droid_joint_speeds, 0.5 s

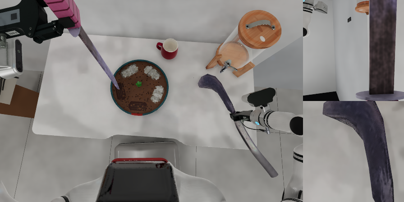R joints -2 86 -78 -100 55 93 -18, 266 -400 119, 19 6 -98, 30 -95 0, 24. L joints -38 -72 69 61 -142 -88 -117, 387 144 601, 19 -98 9, 98 19 2, 41. Camera 174 -15 859, 20 0 -98, 2 -100 1

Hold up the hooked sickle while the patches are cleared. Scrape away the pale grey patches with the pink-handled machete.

[0.00, 0.00, 0.00, 0.00, 0.00, 0.00, 0.00, 1.00, 0.04, -0.05, 0.01, 0.00, 0.02, -0.02, 0.06, 1.00]
